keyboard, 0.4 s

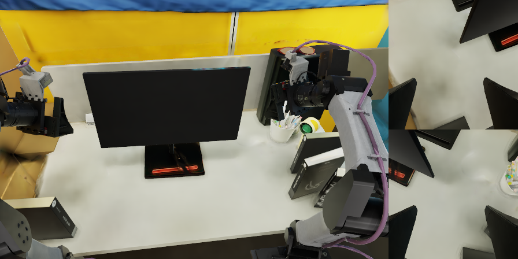R 257 472 590, -45 56 69, 86 6 51, 87. L -391 474 514, 26 62 74, 96 -7 -29, 87. Camera 772, 0 69 73, 100 0 0

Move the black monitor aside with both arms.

R> a26 f5 w20 i14 q15 j9 L> d14 f5 w28 i15 e15 l4
